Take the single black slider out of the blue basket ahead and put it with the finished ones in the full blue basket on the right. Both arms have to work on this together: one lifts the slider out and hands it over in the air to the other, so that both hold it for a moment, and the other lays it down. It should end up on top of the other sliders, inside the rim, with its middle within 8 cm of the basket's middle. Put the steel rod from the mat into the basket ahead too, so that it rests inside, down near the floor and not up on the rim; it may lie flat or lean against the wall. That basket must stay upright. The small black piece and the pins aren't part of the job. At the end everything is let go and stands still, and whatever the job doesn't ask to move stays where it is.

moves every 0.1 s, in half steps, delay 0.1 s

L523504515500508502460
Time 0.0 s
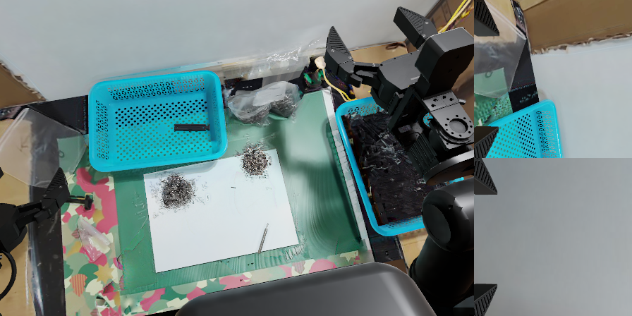C575 R544626348472526592595497530108e576657227 L402663295504557582600503493108e426649170

L547510528497518504460
L562512537495524505460
L563512539494524507460
L563512539494522507464
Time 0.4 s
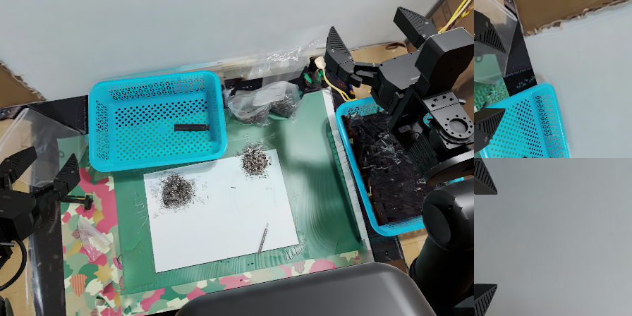C575 R544626348472526592595497530108e576657227 L412665302513560579598507479063e421648174

L540508524497514504474
L540506524495514503486
L553508531493520505495
L564506538493524507500
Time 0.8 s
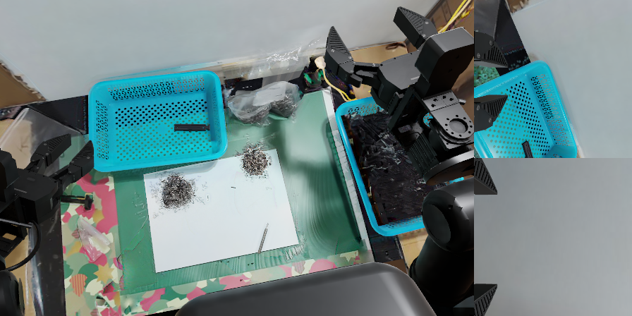C575 R544626348472526592595497530108e576657227 L422667307520563575594509467038e413648182

L566506536492524509500
L568504536490524508500
L561504533491522506500
L559502532490524508500
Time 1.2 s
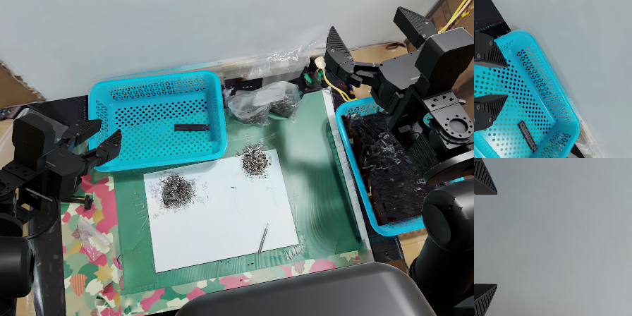C575 R544626348472526592595497530108e576657227 L435668314528569567587511452037e404645197

L565504532488528510500
L550500526492522509500
L550500526492522511500
L560504527485528511500
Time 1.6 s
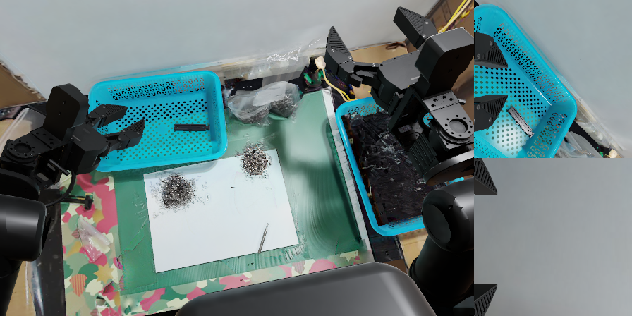C575 R544626348472526592595497530108e576657227 L446669319534576556577512437037e398640214

L561500529485534513500
L554500527487534516500
L547500522487532516500
L541498519489532516500
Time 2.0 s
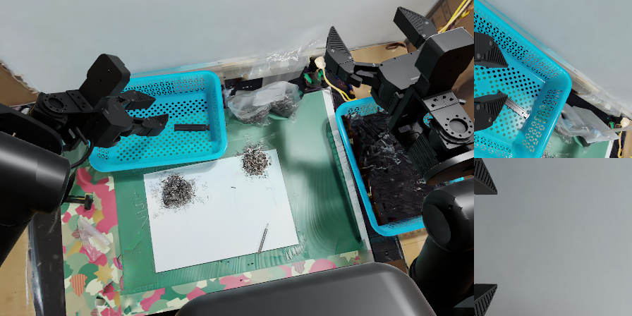C575 R544626348472526592595497530108e576657227 L458670323538584539559510420037e394631232

L522498515494518509500e494456550
L520500510494520509500
L519502508491524513500
L516498509494520509500
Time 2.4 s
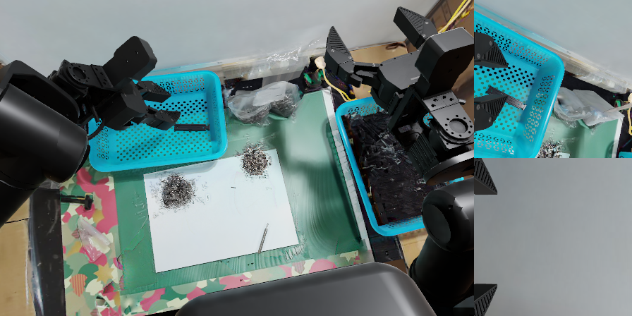C575 R544626348472526592595497530108e576657227 L463670325537589527544509411037e394621243

L513500505494520509500
L512502502492524511500
L512500502494520509500
L508500502494522511500
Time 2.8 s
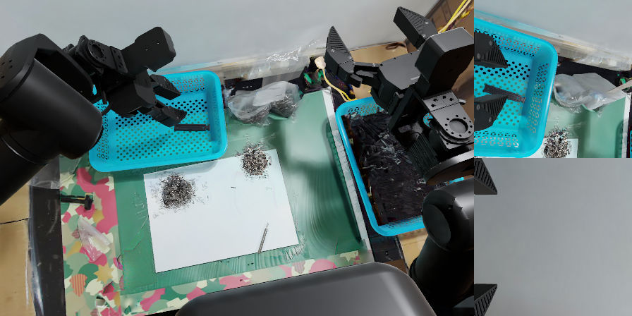C575 R544626348472526592595497530108e576657227 L466670326535592518530507405037e396615251

L511502498491530513500
L507502497491534514500
L499502494491534514500
L497502495494526511500
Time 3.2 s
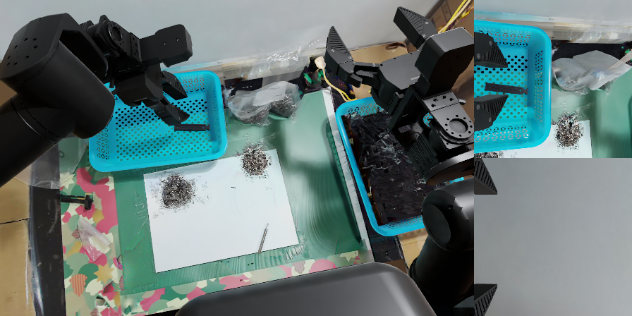C575 R544626348472526592595497530108e576657227 L467670324529596504506502400037e398609256

L495502497496518507500
L496502497497510504500
hold
hold
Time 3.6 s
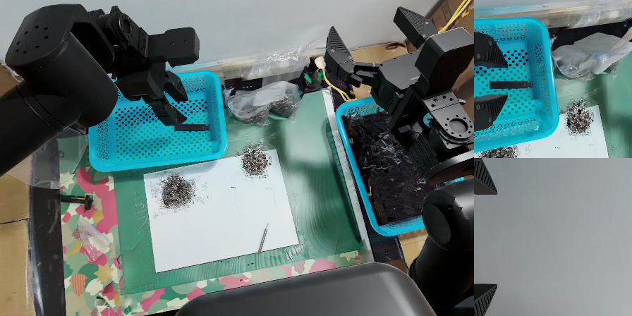C575 R544626348472526592595497530108e576657227 L467670323527596500498500400037e400607259

hold
hold
L495520497
L489542492
L486560487
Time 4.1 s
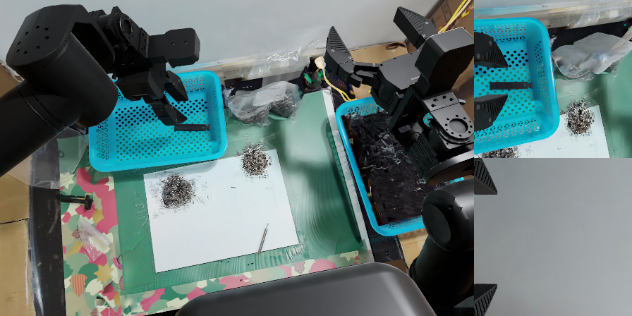C575 R544626348472526592595497530108e576657227 L466673323527596500497501400037e400608258

L490558488500498502500
L493542493
L497534495
L496530499
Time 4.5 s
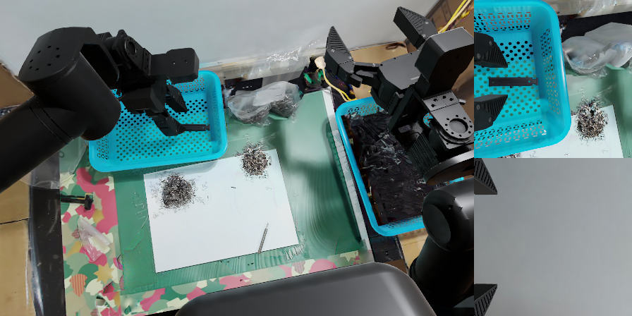C575 R544626348472526592595497530108e576657227 L465682322526597500498501400037e399611256

L496530497
L500524498
L500520498
L500518498
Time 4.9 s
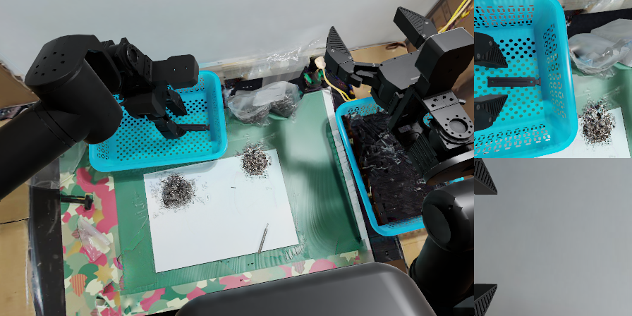C575 R544626348472526592595497530108e576657227 L465686322526597500498501400037e400613255

L500518498
L500518498
L500516500
L500512500
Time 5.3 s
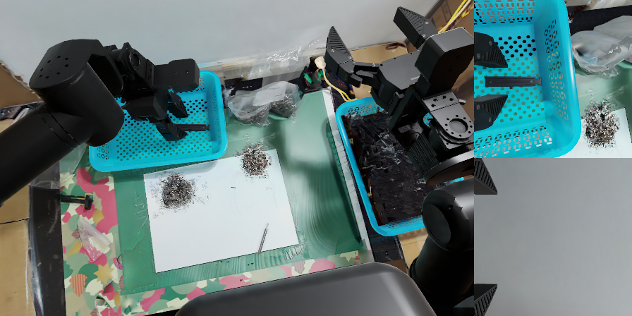C575 R544626348472526592595497530108e576657227 L465689322526597500498501400037e400614255

L500506500
hold
hold
hold
L500502498500500500463
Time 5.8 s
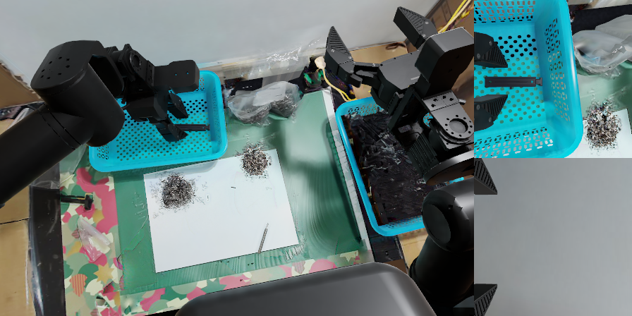C575 R544626348472526592595497530108e576657227 L465690322526597500498501400037e400615255

L500502498500500500463
L500500500500500500473
L500500500500500500487
L500500500500500500487
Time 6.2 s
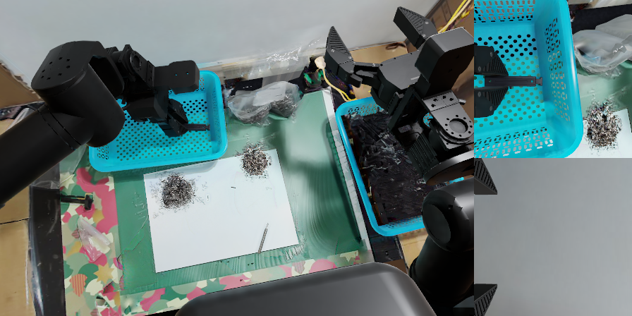C575 R544626348472526592595497530108e576656227 L465690322526597500498500400014e400614255

L500500500500500500487
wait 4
R475508491498490500460 L500482500
R451518482498482500460 L500466500
R435524477496478499460 L502444500
R432530474494476501460e542490496 L500434502
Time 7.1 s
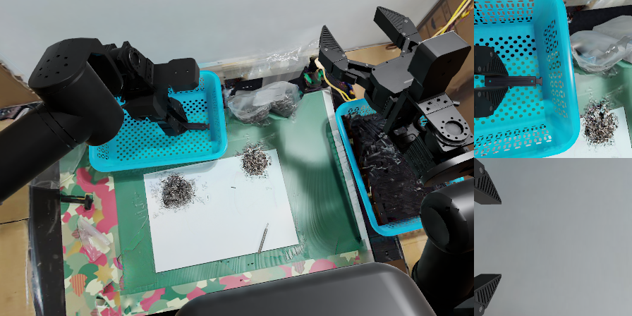C575 R536628345463527589592497539074e579656226 L465685321525597500498500400014e399613256

R432526474494474501472e548488504 L502430502
R464520487496486499482 L500454502
R460516484496486501491 L493452493497506504490
R444520476493480503500 L484440480492512509490
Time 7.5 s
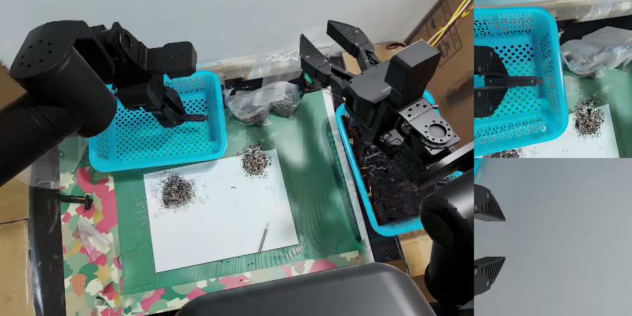C575 R525632341451529582586500551047e585654226 L464675320525597498497498400014e398607257

R432522472493478503500e530490512 L479426481493514513490
R457514483496486501500e532490513 L486452491498510510490
R459516481496486499500 L484460487498512510490
R446516475495482503500 L479454475494518511490
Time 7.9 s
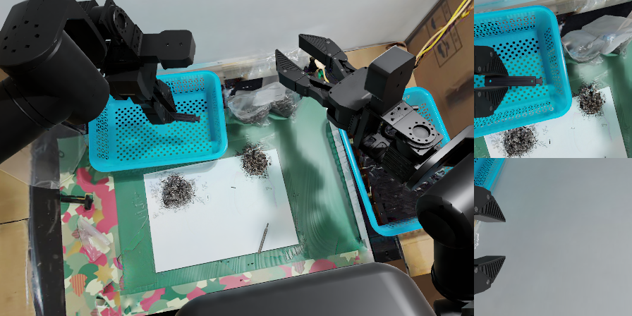C575 R515635337441532575579503561047e588653227 L461664317517598492488494401014e397600259

R431518468493476505500 L474442476493520513490
R457512481495486503500 L482462486496512509490
R459508479495486503500 L483464484496512509490e497448505
R445512470493482503500e512494523 L477454475491516513490e497434505
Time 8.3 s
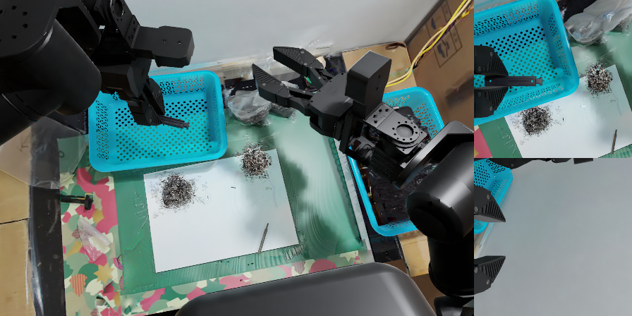C575 R505638332432532565571508570047e589653230 L457656312509598485478487403014e397593259

R434514464491478502500e511494527 L468440477493518515490
R459510479496486501500 L480462486494510509490
R460506476495486503500 L487474491494506507490
R448510465493482503500 L486472487494508507490e504454503
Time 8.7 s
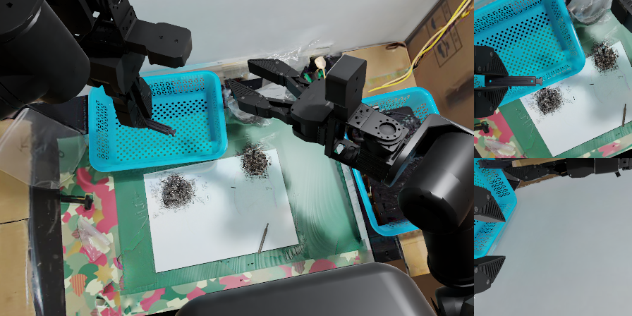C575 R494640326424534555562513578047e589653234 L453648309500598480471481406014e397584260

R437510457493480503500 L486464489494508507490e504442501
R460506474496488501500 L486474497499504506490
R459504469495486503500 L494490499
R449504461493482503500e497498524
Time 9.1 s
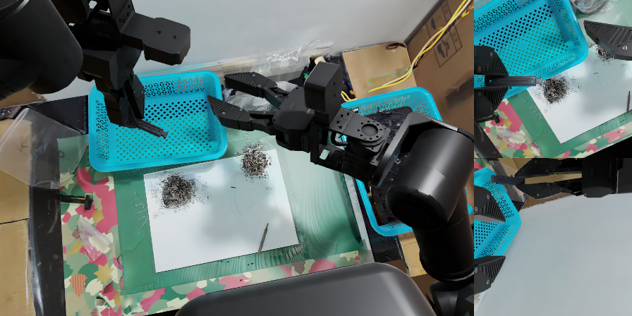C575 R485642319418535545553516583047e587653237 L451644308496598478468478408014e397577260

R439504451493478503500e494498529 Le506466499
R465502472498488500500 Le506458499
R466502468498488500500 L495496503
R456498456496482499500
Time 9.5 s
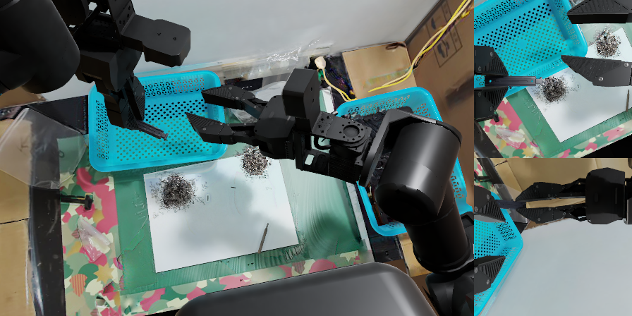C575 R476642312413535535544519588047e586653240 L451644307496598478468478408014e398573260

R449496449496480499500
R464496466498488500500 Le508470500
R465502481498492500500 Le510466500
R465508491e495496524 L493496503
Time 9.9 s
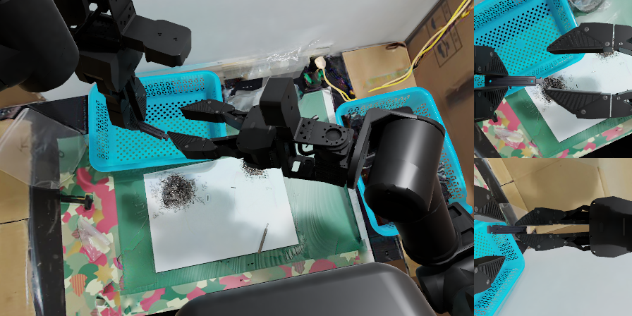C575 R468642304410536525535521591047e583653244 L451644307496598478468478408015e398571260

R466508495500496500500e499494524
R475508493
R480506496500496500500 Le508480500
R484504499 Le510474500
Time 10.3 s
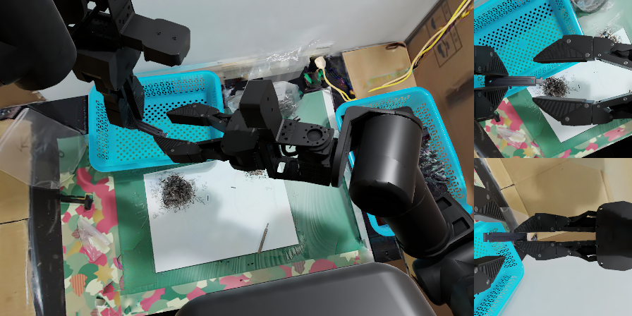C575 R463644303410536523532522592047e581652247 L451644307497597478468478408015e399568259

R487504503 L496498501
R485504503 L498500502
R485504503
R485504501
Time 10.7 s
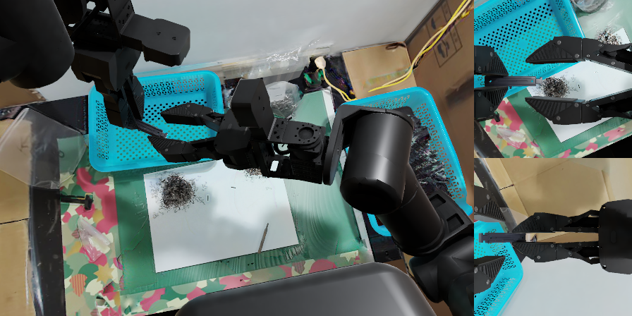C575 R460645304410536523532522592047e580652248 L451643307496598478468478408015e400565259

R490502500e503494513 Le508482500
R494498499e505494513 Le508482500
L496498501
hold
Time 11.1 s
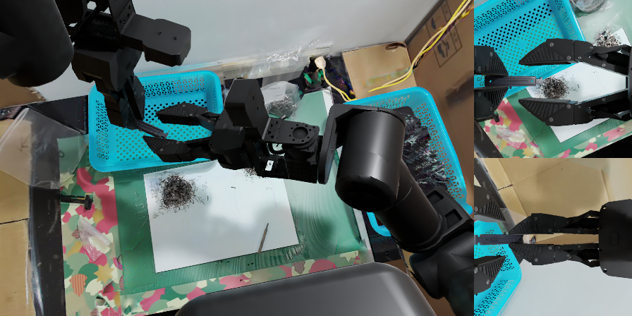C575 R459644304410536523532522592047e580652250 L451643307496598478468478408015e401563259

hold
hold
R500502500500500500460
R500502500500500500460
R500502500500500500463
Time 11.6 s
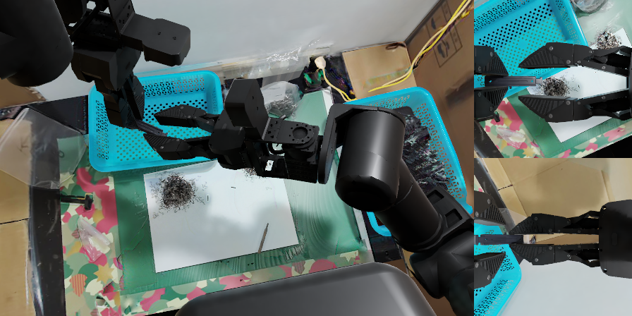C575 R459645304410536523532522592019e581652250 L451643307496598478468478408015e401563259

R500500500500500500482
R500500500500500500487
R500500500500500500487
R500500500500500500487
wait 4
L500496500500500500518
L500494500500500500518
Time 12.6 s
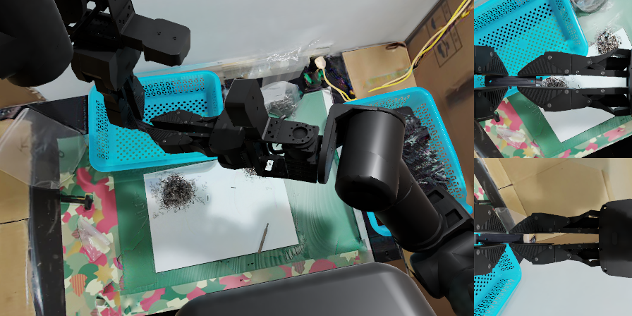C575 R459645304410536523532521592015e581652249 L451643307496598478468478408015e401563259

R513508505498510498490 L500478500498500500516
R526516511497518495490 L500464498498500500507
R542522515495528495490 L499460504
R553524519495536495490 L500464502e509470494
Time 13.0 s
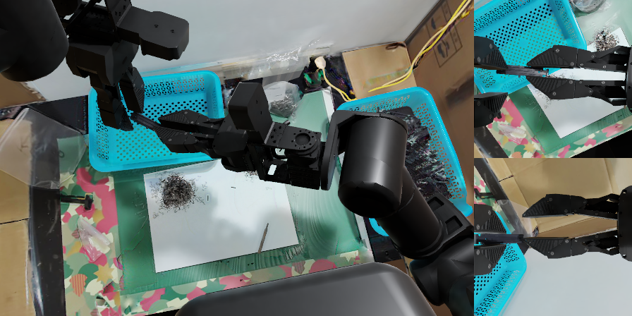C575 R464648307414539534544521587015e581653244 L451638307496597478468478408031e401561258

R562526517495538495490e511510437 L500480502e509472496
R566524518495536493490e514504444 L497492505
R541516508497520495490
R541512508496520497490
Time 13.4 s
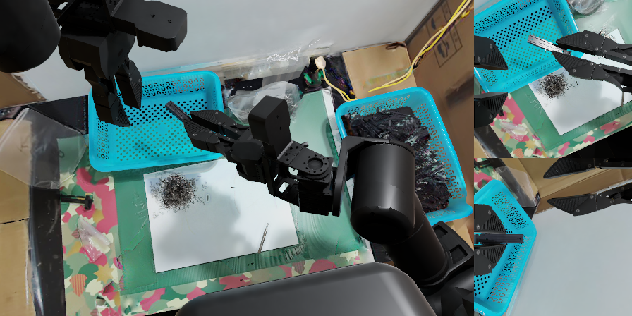C575 R475652310426544551563521574015e582655233 L451635307496597478468478408031e402557257

R558512516497530495490
R547510510499524496490e512498472 Le509484498
R548510506499522496490e519496479 L512508492500508500500e510484500
R563514511498526491490 L519516486502516500500
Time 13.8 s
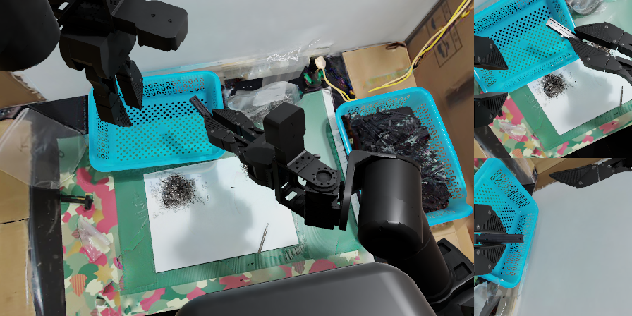C575 R486654313438547563577519561015e582655227 L452636307496597478466478408031e403556258

R552510506497522493490 L520516484500516500500
R552506506499522496490 L525522479500520498500
R565508509499528494490e517494477 L536530473501528496500
R558508508497524495490e521492486 L534528472498526498500
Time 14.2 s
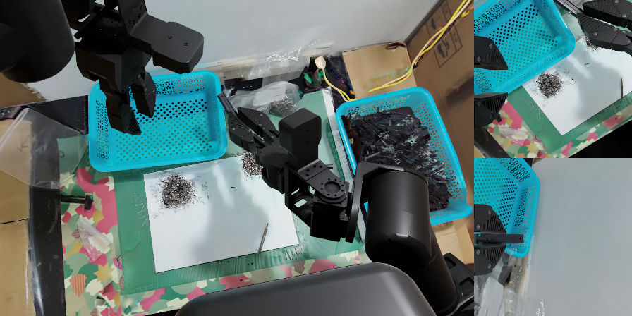C575 R498656316453550573588516545015e584654221 L457640303495598480452480414031e404556259

R556508503497520493490 L534528474498524498500
R570506506497526493490 L538530473501528496500
R564506505497524493490 L537528471501526496500
R563506503497524493490e517492485 L535526470501524496500
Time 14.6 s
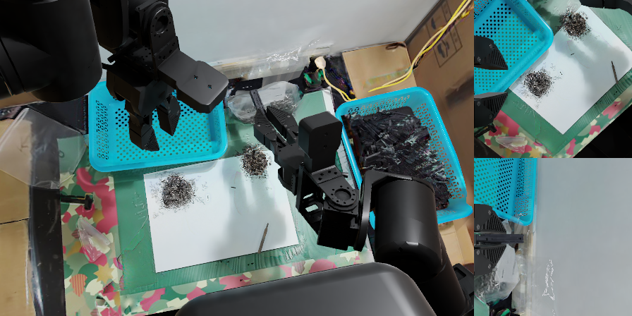C575 R510658316468554578594512531015e586653217 L464645298493598481438481424031e406558261

R571506502497526493490e525490487 L537528471501528496500
R566508499497524493490 L535528470500526498500
R566508497497524493490 L535528470500526498500
R571506494497526493490e516490481 L537528471501528496500
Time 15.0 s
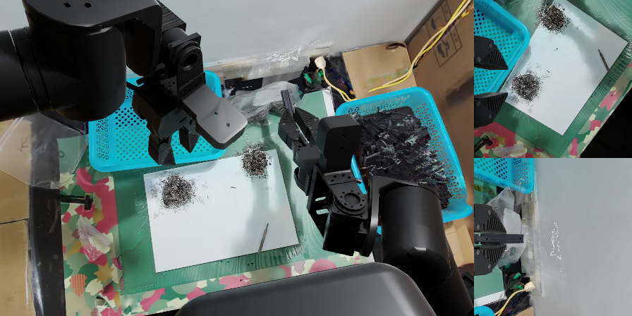C575 R524659316485557581599507514015e588652214 L471650293492598484425483436031e408559264

R569506494497526495490e521490488 L535526470499526496500
R567508491495524493490 L535526470499526496500
R571510490495524493490 L537528469501528496500
R568508489497524495490 L535528468501526496500e515524517
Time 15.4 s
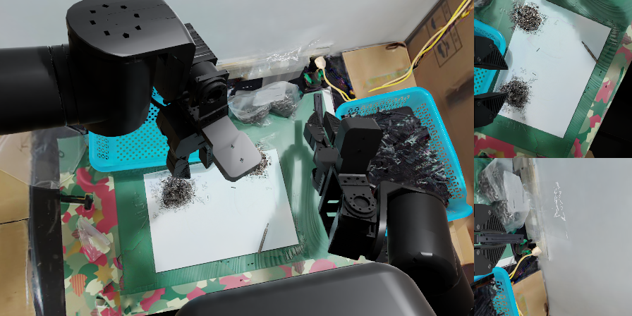C575 R538661315502559581600503495015e590651210 L478656288492599486414486451031e412562267

R570510486495526495490 L535526468501526496500e515528517
R571510482493526494490 L535528466501526496500
R567508483495524497490e502494480 L535526466501526496500
R565510481495524497490e502492478 L535526468501526496500
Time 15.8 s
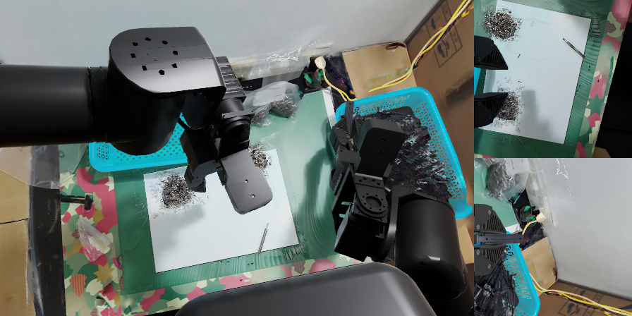C575 R552663312518562577597499478015e589650205 L485661282492599489406489467031e416565270

R570514478493526494490 L535526468501528496500
R566514477493526494490 L533526468501526496500
R562518474495526497490 L538528465501528496500e525534519
R565524470495526497490 L541530461501532496500e527540520
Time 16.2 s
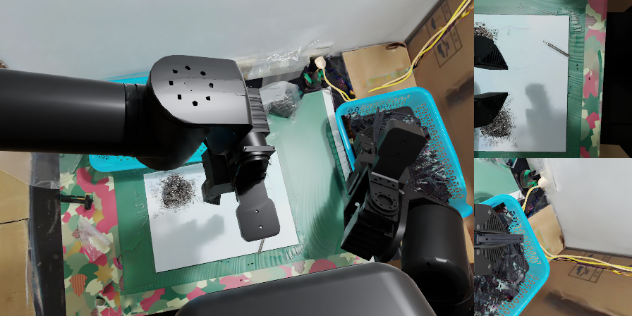C575 R565665308533564570592495461015e588648200 L492666277493599492401492485031e421568273

R552524474492520498490 L534524464499524496500
R525524487496510499490 L533524466499524496500
R507524497 L535524468501526494500
R499526496 L531524468501524494500e520538512
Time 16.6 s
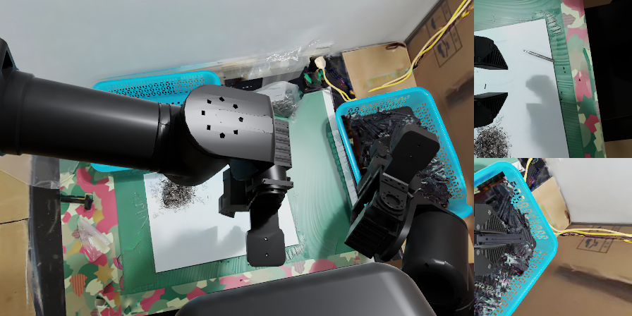C575 R571670305540565565588493453015e588647196 L499671270495600493400495504031e426574276

R500516498 L516514481500512498500e503538507
R500506498e513496505 L515512478498510498500
Re513498507 L518512483501512496500
L516512481500514498500
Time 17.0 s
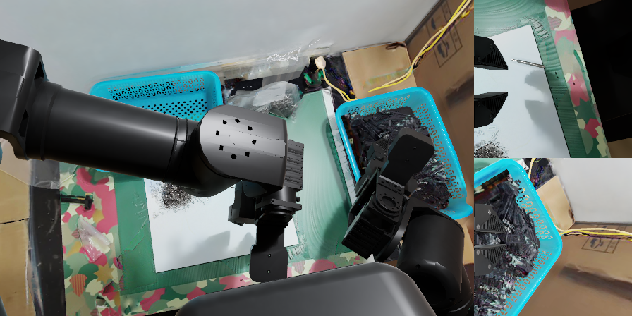C575 R572672304540565565588493453015e589646195 L503673267497600495401497513031e429579278

L513510484500510498500e505534503
L511508488500508498500e500540502
L511508486498506498500
L511506488500508498500
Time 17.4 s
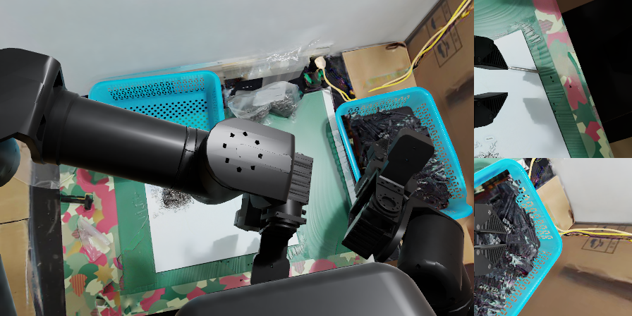C575 R572672304540565565588493453015e589646196 L505675265497600495402498519031e430583278

L510506490500508498500
L508506491500506498500e500530500
L503504495e496530499
L503502495
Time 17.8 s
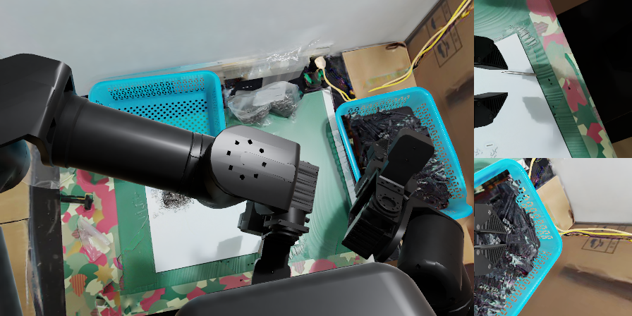C575 R572672304540565565588493453015e589646196 L506676263498600496403499523031e431586278

hold
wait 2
R500498500500500500519
R500494500500500500519
R507476518502500500516
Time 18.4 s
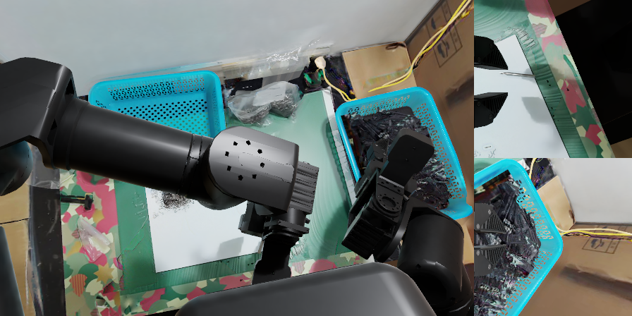C575 R571672304540566564588492453026e589646197 L507676263498600496403499523031e430588278

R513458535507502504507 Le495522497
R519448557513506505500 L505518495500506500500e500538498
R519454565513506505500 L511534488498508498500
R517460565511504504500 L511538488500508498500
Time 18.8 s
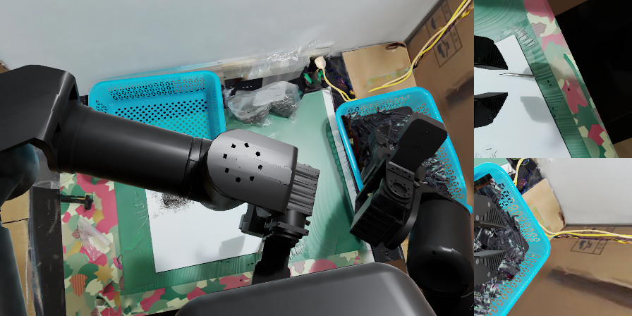C575 R573665313538564567588497452031e588649204 L507679263498600496404499527031e431593278

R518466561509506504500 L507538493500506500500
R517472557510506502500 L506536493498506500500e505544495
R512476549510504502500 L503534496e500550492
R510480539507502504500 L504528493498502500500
